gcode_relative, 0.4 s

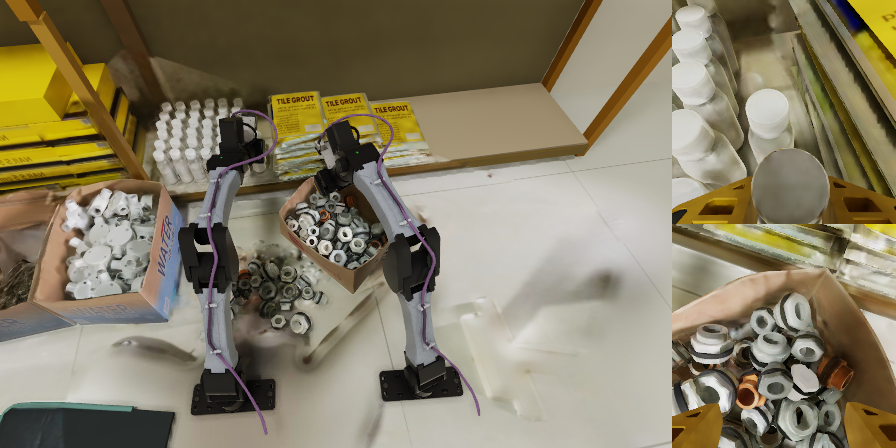R 496 -43 213, 49 22 -84, 44 -90 2, 57. L 652 185 216, 85 -12 -52, -13 -99 1, 26. Camera -152 -10 968, 56 -4 -83, -6 -100 0

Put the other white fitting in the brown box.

T1 G91 G1 X-4.3 Y-6.9 Z14.4 A0.1 B-0.2 C0.0 S58.5
T2 G91 G1 X0.7 Y-0.5 Z-3.6 A0.0 B0.0 C0.0 S0.0
